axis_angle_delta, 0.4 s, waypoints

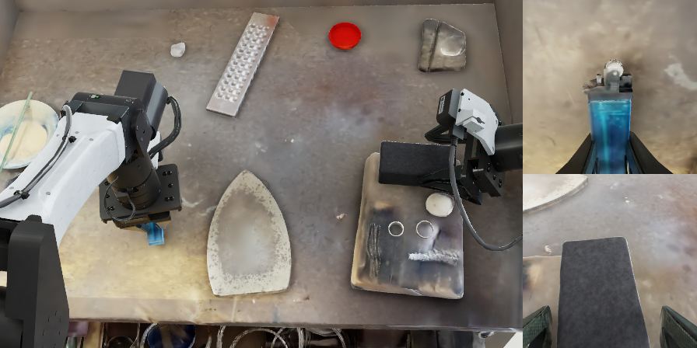R 489 -125 69, 17 83 -54, 98 -20 0, 69. L 412 251 27, -3 0 -100, 19 -98 -1, 20. Camera 16 15 882, 48 9 -87, 5 -100 -8

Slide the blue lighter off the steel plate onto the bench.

right position: -0.5 0.1 -0.7; rotation: -0.16 0.98 0.09 1.0; gripper: 6.8
left position: 0.5 0.9 -0.8; rotation: 0.02 -0.74 -0.67 1.2; gripper: 1.3
